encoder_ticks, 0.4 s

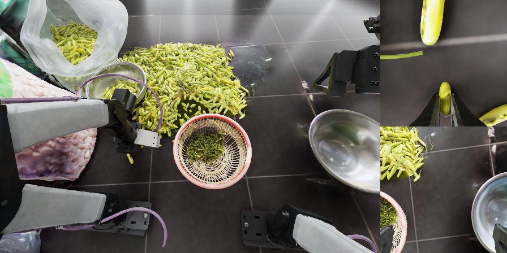R joints -14 74 90 -79 -7 -12, 272 -276 317, 48 1 -88, 0 -100 -1, 90. L joints -1 92 39 -39 0 86, 221 228 15, -2 1 -100, -100 -5 1, 9. Camera 48 -2 562, 43 6 -90, 7 -100 -4
1892,2885,3070,1152,1969,1914,90,2034,3091,2494,1608,2044,3029,9

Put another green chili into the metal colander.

1892,2885,3070,1152,1969,1914,90,2059,3054,2560,1507,2051,3001,8
